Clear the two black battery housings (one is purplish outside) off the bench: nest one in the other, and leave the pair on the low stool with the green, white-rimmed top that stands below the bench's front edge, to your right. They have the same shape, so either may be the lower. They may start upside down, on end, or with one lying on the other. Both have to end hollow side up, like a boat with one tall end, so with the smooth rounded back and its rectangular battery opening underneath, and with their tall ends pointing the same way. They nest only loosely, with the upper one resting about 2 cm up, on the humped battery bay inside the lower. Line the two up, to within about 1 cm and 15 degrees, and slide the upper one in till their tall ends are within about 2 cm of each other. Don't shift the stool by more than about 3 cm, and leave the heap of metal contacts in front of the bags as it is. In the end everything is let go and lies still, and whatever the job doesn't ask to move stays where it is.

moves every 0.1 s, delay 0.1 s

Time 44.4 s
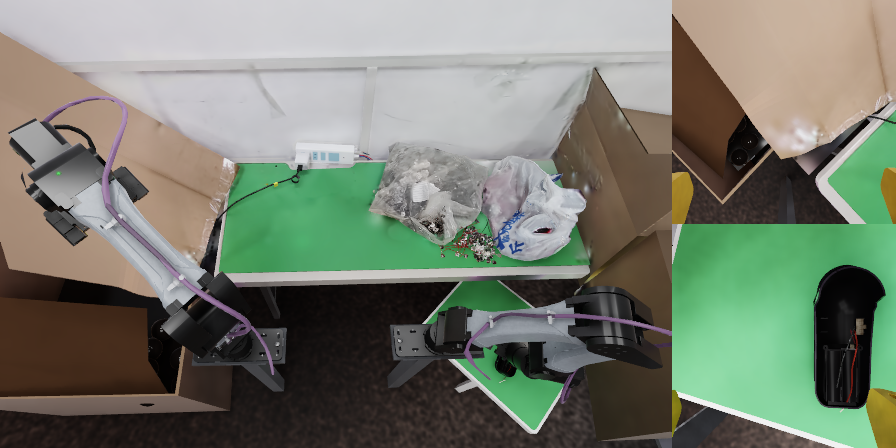C559 R622761306514589544586511450093 L396645342460585535565500576093

hold
hold
hold
hold
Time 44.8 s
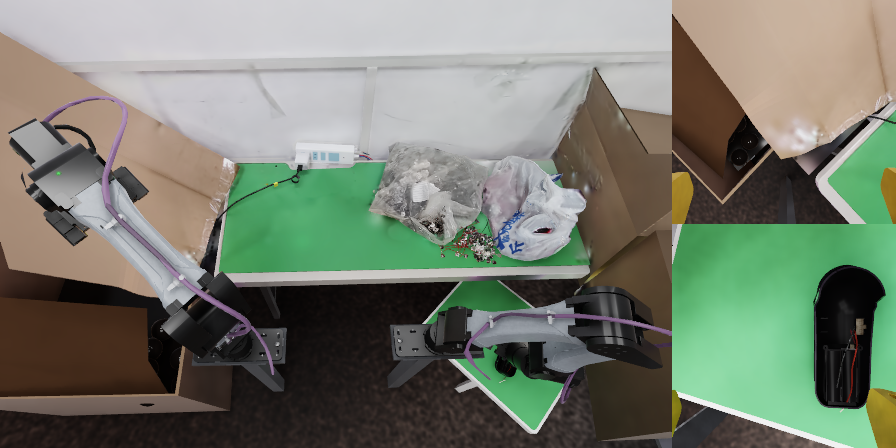C559 R622761306514589544586511450093 L396645342460585535565500576093

done
